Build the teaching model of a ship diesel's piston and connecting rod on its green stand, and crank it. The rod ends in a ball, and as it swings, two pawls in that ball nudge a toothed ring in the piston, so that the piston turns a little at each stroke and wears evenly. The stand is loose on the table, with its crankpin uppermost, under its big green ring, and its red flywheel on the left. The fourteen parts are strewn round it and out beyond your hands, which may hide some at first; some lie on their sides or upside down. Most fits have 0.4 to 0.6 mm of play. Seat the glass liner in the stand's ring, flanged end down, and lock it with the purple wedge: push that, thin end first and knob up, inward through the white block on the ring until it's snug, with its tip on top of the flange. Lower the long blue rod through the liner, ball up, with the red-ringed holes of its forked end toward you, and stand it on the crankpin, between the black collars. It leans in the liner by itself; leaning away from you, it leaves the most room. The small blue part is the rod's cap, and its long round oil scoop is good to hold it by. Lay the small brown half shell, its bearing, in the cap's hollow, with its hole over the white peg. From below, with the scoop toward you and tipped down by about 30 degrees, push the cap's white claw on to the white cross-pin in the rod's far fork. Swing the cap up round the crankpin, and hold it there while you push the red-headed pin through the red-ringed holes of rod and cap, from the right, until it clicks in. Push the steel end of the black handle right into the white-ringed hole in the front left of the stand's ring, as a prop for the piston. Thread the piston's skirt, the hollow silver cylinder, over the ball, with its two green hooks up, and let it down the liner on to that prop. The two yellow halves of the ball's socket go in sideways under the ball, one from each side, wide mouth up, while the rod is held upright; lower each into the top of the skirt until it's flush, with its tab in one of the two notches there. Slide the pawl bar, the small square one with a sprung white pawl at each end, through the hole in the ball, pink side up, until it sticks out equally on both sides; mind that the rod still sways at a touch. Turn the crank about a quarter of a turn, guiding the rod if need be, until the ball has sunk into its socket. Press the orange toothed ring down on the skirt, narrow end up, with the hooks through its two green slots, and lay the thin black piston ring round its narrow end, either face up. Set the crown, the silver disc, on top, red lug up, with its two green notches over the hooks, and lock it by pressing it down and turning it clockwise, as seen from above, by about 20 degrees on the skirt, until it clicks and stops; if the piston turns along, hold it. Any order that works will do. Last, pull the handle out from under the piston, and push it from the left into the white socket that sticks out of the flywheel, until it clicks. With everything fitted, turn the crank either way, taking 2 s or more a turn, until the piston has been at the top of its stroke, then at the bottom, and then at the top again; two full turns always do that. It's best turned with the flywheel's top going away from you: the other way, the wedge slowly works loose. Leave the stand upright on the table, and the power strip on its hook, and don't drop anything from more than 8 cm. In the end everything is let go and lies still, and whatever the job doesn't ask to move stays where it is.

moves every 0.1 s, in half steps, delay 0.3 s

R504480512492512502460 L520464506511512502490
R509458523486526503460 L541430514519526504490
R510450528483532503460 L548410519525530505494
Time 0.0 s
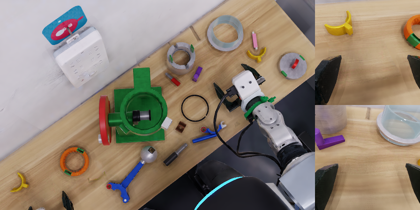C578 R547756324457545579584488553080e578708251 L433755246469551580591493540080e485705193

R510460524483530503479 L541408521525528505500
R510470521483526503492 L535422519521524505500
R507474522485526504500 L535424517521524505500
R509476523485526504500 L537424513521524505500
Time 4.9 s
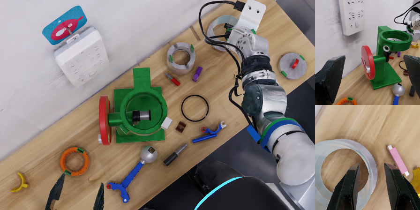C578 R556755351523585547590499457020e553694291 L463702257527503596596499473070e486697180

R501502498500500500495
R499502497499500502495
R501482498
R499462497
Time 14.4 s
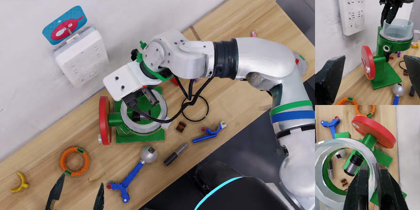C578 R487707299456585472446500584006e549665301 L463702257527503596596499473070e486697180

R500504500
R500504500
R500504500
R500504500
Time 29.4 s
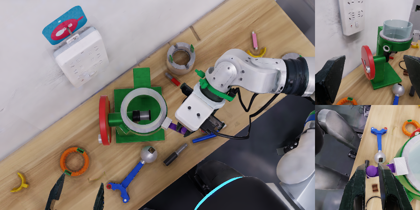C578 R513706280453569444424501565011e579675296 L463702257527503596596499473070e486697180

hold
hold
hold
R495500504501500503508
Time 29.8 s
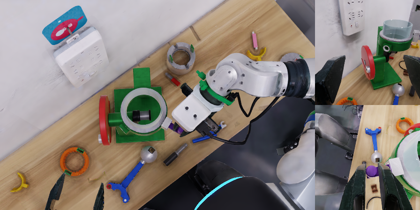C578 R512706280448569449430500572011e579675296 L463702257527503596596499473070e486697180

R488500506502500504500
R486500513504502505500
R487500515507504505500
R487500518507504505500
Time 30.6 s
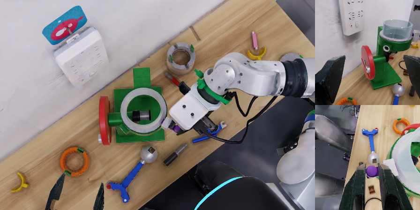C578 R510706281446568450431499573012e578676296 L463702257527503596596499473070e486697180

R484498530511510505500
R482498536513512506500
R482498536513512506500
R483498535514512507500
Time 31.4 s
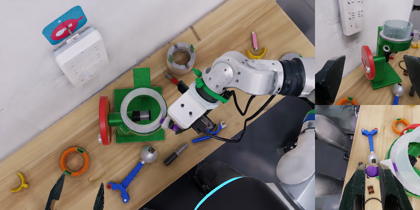C578 R509706281447568450431499572012e577676296 L463702257527503596596499473070e486697180

R483498535514512507500
R483498535514512507500
R483498535514512507500
R486498527511510505490 L509530501489508505464
R491498520508506503490 L520558502482514509464
R490498518508506503490 L519560501480514511477
R495500511503504502490 L520564502479514512495
R498500503502502501490 L523572501476516513500
R499500502 L520562502480514511500
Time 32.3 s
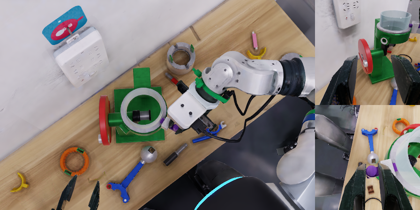C578 R509706281447569450431499572011e577676296 L465708257531510595595500469037e486697180

R498500503502502501517 L522566500478516511500
R497500505502502501517 L526572501476516513500
R499500504500500500513 L522562500480514511500
R509478508 L522564500478514511500
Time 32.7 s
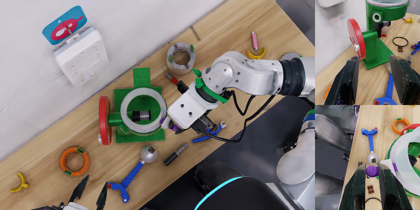C578 R509706281447569450431499572011e577676296 L468717257537522590592502462035e485698182

R514456515499500502500 L523572501476516513500
R514456512 L522562500479514510500
R517472514493510510500 L523566499478516511500
R524486521490518518500 L526572501476518513500
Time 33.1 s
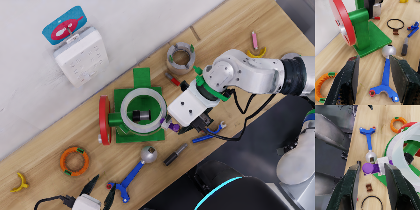C578 R510705283446569452432498573027e578675296 L472729258543537582588503452035e483699184

R521490519492516519500 L522562500480514511500
R515486520494516523500 L523566499479514510500
R518486527493520527500 L526574498475516512500
R518492522494518523500 L522562500479514510500
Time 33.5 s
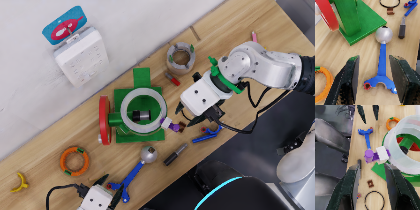C578 R514702286440565453438498578027e584673293 L476740258547551572583502444035e481700188

R516486526495520525540 L515538496487508505500
R521486529495522528540 L507516497494504501500
R531490536491528530528 L503504502
R529486539493528534510 L503502502
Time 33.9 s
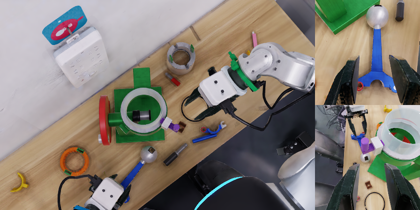C578 R518702290427555459448495585034e592672287 L479751258549561562578500438035e480702192

R530486540493530534500 L505500503
R532488542492530533500 L503500502
R536492539491530530500e513540456
R537494538490528529500
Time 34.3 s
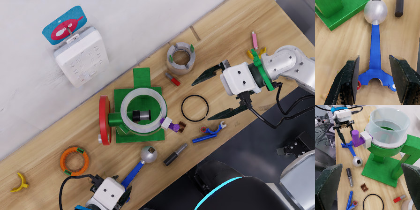C578 R524702295414540469464494593069e598675279 L479752257550563560578499437035e480702192

R536498532490526525500
R532500527492522522500
R527498521492518519500
R518498513494512513500
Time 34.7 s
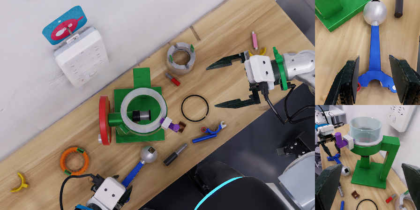C578 R529701302403521485484495599070e600681271 L479752257550563560577499437035e480702192

R516500509494510508500
R515500506494508508500
R516502509495510511500
R516502509495510511500
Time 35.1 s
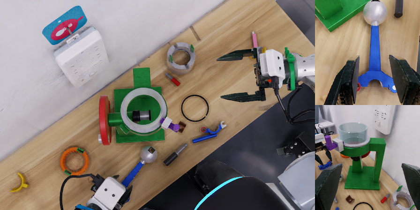C578 R533701306401512495494497600070e600684268 L479752257550563560577499437035e480702192

R516502509495510511500
R515500506494508508500
R511502502494506505500
R508502498
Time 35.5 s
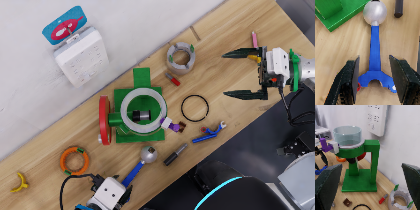C578 R535701308400505501501499600070e600686266 L479752257550563560577499437035e480702192

R505502496
R505502496
R503500495
R503502495
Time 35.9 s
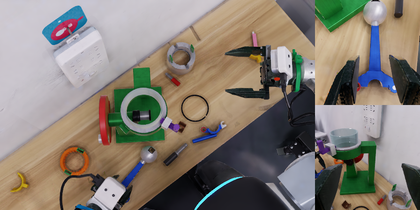C578 R536701309400503504504501600070e600687265 L479752257550563560577499437035e480702192

hold
hold
hold
hold
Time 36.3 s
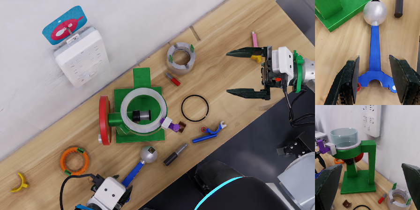C578 R537701309400503505505502600070e600687265 L479752257550563560577499437035e480703193

hold
L505516506
L511534512
L513544514499500502500
L512544511
L510536507
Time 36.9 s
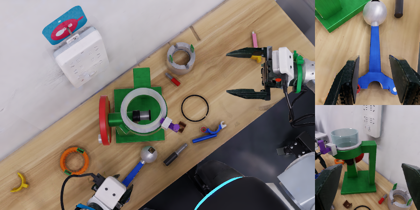C578 R537701309400502505505502600070e600687265 L480753258550562560577499437035e481703194

L509530504
L504518501
L503508499
L501502498502502501472
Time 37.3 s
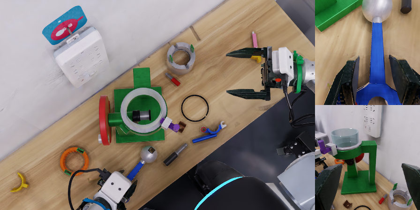C578 R537701309400502505505502600070e600687265 L482760261550563560578499437035e482705198

L500500500502502501472
L499504497497500501484
L498506496497498501490
L498504496497498501490
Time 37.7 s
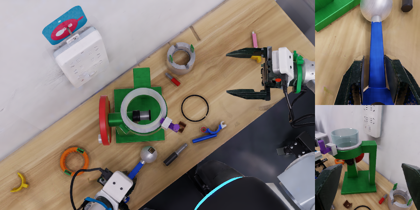C578 R537701309400502504505502600070e600687265 L483761261550562560577500436020e482706199

L498504496497498501490
L498484496
L498464496
L498446499
L503432509
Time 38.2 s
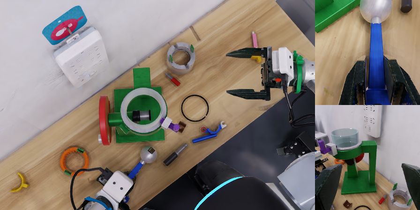C578 R537701309400502504505502600070e600687265 L483761261550562560577500436017e482706198

L504448512507502500490
L503470509506502499490
L502486508
L501490506
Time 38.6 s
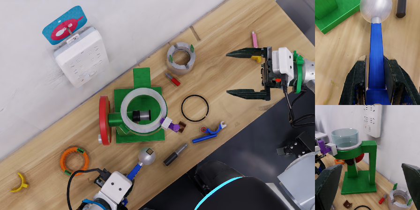C578 R537701309400502504505502600070e600687265 L482754260549565559578499437017e481704195

L500488507506502499490
L500488507506502499490
L501490506
L501492506
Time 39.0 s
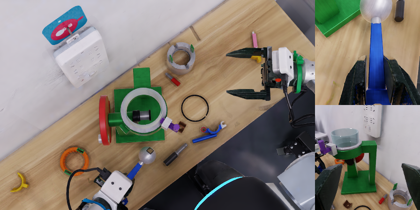C578 R537701309400502504505502600070e600687265 L482753260549565559578499437017e481704194

L501496503
hold
hold
hold
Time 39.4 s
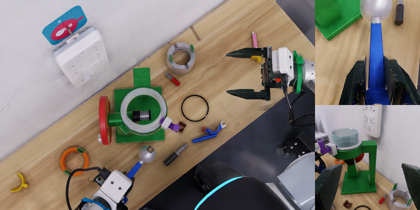C578 R537701309400502504505502600070e600687265 L482752261549563560577499437017e481704194

hold
R480478486487496505492 L497478498513498509490
R463456472473492511492 L495458497525496520490
R448440462461488514495 L494440498535496527490
R447436461460488516500 L492434502539496532490
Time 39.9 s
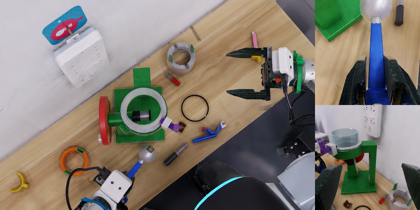C578 R537701308400502504504503600068e600687265 L482751261549563560577500437017e482703193

R447436461460488516500 L491430503542496531490
R447438461458488515500 L492430502540496530490
R447436461458488515500 L492430502540496530490
R445436460457488516500 L491432499539494532490
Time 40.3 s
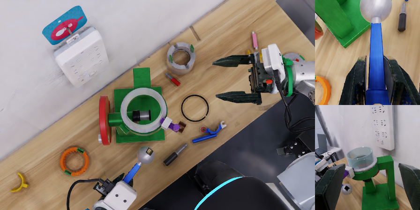C578 R528691302400494498497523597062e601683266 L481742259539557573578523441017e485701185

R446438458457488516500 L491432499539494532490
R446440458458486515500 L493432500539494532490
R435442460462488513500 L496432499540496530490
R423444464466490511500 L497434501538496529490
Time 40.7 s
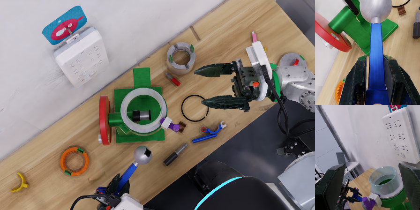C578 R519680296402483494487545588062e600682270 L479731259527545585573548452017e489697179

R447468475477492506500 L499432504538496529490
R477494487486496500500e479524510 L501434506538494529490
R495508497493500495500e492518494 L504434512538494529490
L507436515538494529490
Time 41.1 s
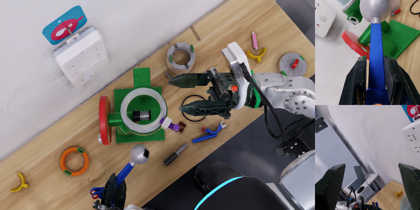C578 R507668289404472492476560576062e595685277 L478719259518528594563570467017e494696176

L511436522537494528490
L513436526537494528490
L514436532537494528490
L516438533537496528490
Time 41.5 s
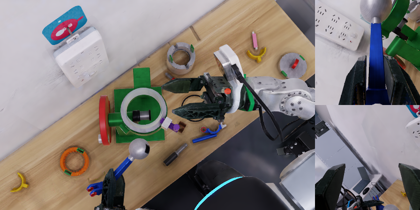C578 R506669288404473493476564573062e593688277 L478707262511509599550585487017e497698177

L518438534537496528490
Re493514495 L521440534535496527490
Re492516494 L521440534535494527490
L521440534535494527490
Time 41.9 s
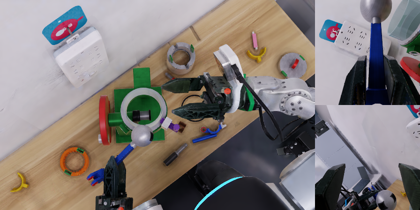C578 R506669288404473492476564573062e593688278 L479696267508490599536593507017e500702181

R501504503 L517444531535494524490
R501504503 L515452527530496520490
L513462524523498516490
L508480513514498507490
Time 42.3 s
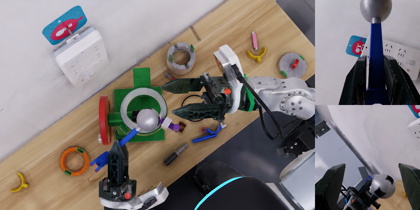C578 R506668288404473492476564573062e592690277 L482683274509468594516594530017e500708190

L508482510511498505490
Re493514495 L508484510511498505490
Re492514494 L508480513514498505490
L508484510512500504490
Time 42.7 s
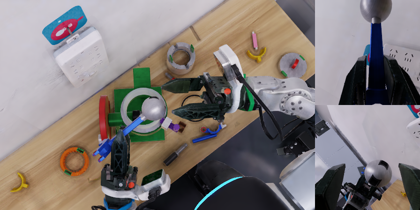C578 R506669288404473492476564573062e592690277 L484677277512458590506591542017e499710197

L508484510512500504490
L508484510511500505490
L508484510509500504490
L505488506509500501490
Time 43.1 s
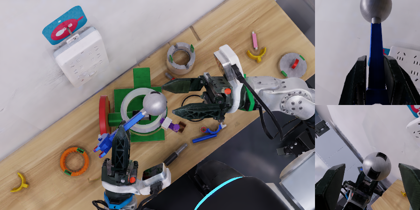C578 R506669288404473492476564573062e591692276 L485674279513453587501588548017e499711200

L505492503506500499490
L503496502
L504496501
L504496501
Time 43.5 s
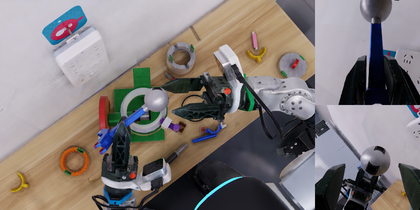C578 R506669288404473492476564573062e591692276 L485672280515449585498586551017e498711202

L504496501
L504496501
L503498499
hold
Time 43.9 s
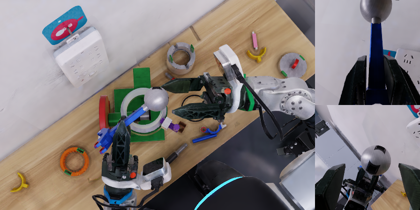C578 R506669288404473492476564573062e591692276 L485672280514449585498586552017e498711202

hold
hold
hold
R486500500499502502500
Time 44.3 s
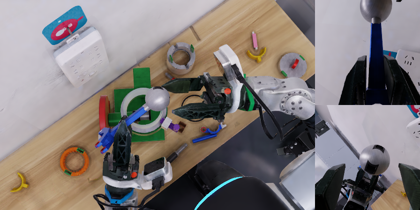C578 R506669288404473492476564573062e591692276 L486671280514448584499585552017e498711202

R476500500
R474502499498502503500
R478504500
R481502499
R482500497
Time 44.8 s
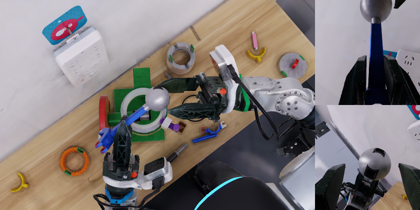C578 R503668288404471493476563573062e588694277 L486671280514448584499585553017e498711202

R488502496
R488500496e481514499
R487498498e478516500
R487498498
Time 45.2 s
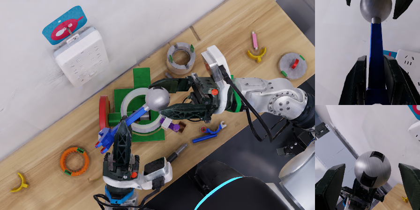C578 R500668288405471494476564573062e585695279 L486671280514448584499585552017e498711202

R493502500
R497502498
R498502496498500499468
R498502496498500499468
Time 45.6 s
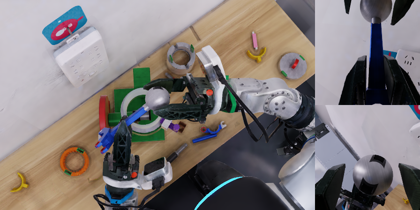C578 R498667288405471494476564573062e582697279 L486671280514448584499585552017e498711202

R499500494499498502481
R499500494500498500489
R499500494500498500489
R499500494500498500489
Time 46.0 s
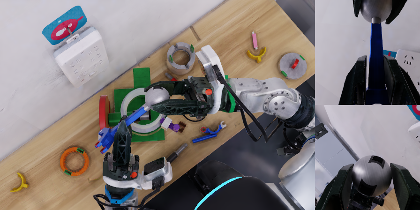C578 R498668288404471495477564573041e582697279 L485671280514448585499585552017e498711202

R501500496
R501500496
hold
hold
hold
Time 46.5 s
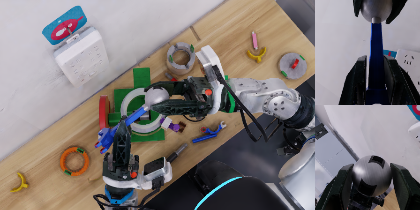C578 R498668288404471495477564573041e582698279 L485671280514448584499585552017e498711202

L502498501
L503498499
L503498499500500500516
L503500499500500500516
L502502501500500500512
R502490511499506504490 L498506503
R500492510499504504490 L498508503
R500494507 L498508503
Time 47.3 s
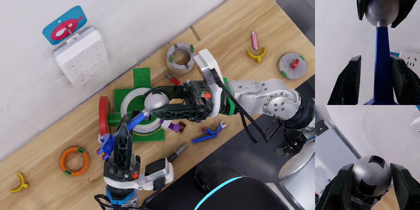C578 R497669286404473492476564573041e582697279 L486670280514447583499584554031e498711202

R499498504 L498506503
R499498504 L495520479
L492536455
L491538443494504488500
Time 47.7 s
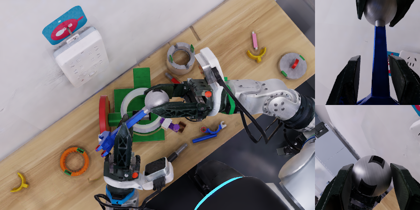C578 R498668287404472494476564573041e582698279 L486670280514447584499584554032e499711202

L490528447489508478500
L493516454487512466500
L494510459486514464500
R497500501511494491490e493490517 L493510464485514463500
